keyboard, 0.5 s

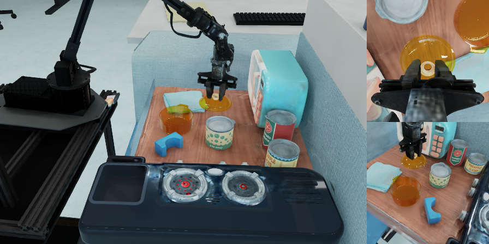R 86 440 749, 0 100 0, -95 0 31, 22. Camera 520, 0 58 82, 100 0 0

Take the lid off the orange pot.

> d9 f30 w1 e2 x22
